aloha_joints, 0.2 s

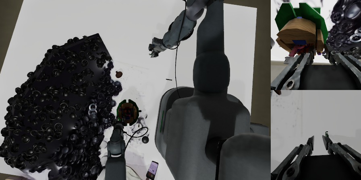R joints 3 5 -116 88 96 8 -3, 173 -539 92, 29 5 -96, -2 -100 -6, 30. L joints -6 -47 86 -104 123 -27 -1, 346 5 185, 11 -49 -86, 98 21 0, 30. Camera 246 -89 1187, 2 -12 -99, -99 -16 0
[-0.097, -0.823, 1.496, -1.822, 2.153, -0.471, -0.024, 0.29, 0.061, 0.091, -2.019, 1.537, 1.674, 0.131, -0.060, 0.30]

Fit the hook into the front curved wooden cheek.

[-0.097, -0.823, 1.496, -1.822, 2.153, -0.471, -0.024, 0.29, 0.043, 0.107, -2.027, 1.496, 1.687, 0.148, -0.080, 0.30]
